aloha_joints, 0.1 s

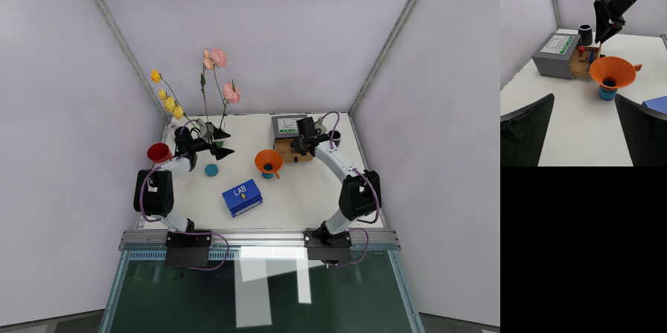R joints 17 93 73 -33 14 56, 399 -193 151, 63 -5 -77, 54 75 39, 27. L joints -4 94 49 44 70 1, 373 119 229, 27 -96 0, -96 -27 -1, 86. Camera -170 0 962, 50 3 -87, 0 -100 -3
[-0.077, 1.634, 0.864, 0.767, 1.229, 0.013, 1.00, 0.303, 1.616, 1.266, -0.574, 0.237, 0.969, 0.31]

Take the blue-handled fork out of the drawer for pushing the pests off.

[-0.077, 1.634, 0.864, 0.767, 1.229, 0.013, 1.00, 0.237, 1.788, 1.515, -0.893, 0.125, 1.377, 0.28]
